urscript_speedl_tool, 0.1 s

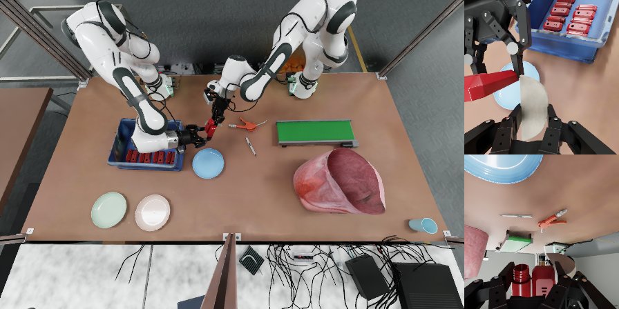R -148 824 421, 77 49 41, -48 2 88, 64. L -116 835 497, -39 84 -37, -36 23 90, 40. Camera 1056, -1 94 34, 100 2 0

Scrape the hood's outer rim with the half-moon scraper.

speedl(in_tool([0.000, 0.000, 0.000, 0.00, 0.00, 0.00]), a=5) # right
rq_move(186) # right
speedl(in_tool([-0.001, -0.028, 0.005, 0.00, 0.00, 0.00]), a=5) # left
rq_move(255) # left
